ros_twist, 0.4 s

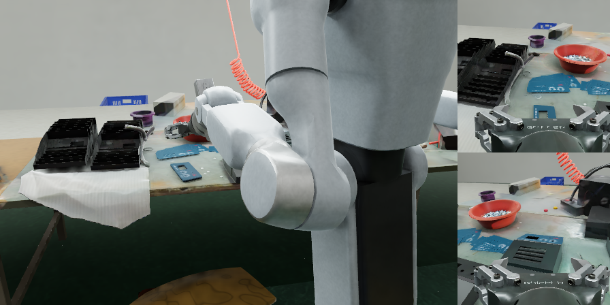R 420 -225 146, 91 8 -40, 6 -100 -6, 97. L 432 228 150, 90 -10 -42, -11 -99 1, 101. Camera -522 625 449, 82 -46 -32, -49 -87 0

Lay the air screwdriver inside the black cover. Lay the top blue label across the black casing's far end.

right_twist: {linear: {x: -0.008, y: -0.043, z: -0.038}, angular: {x: 0.13, y: 0.55, z: -0.38}}
right_gripper: {position: 0.082}
left_twist: {linear: {x: 0.030, y: -0.016, z: -0.057}, angular: {x: 0.07, y: 0.65, z: 0.00}}
left_gripper: {position: 0.092}
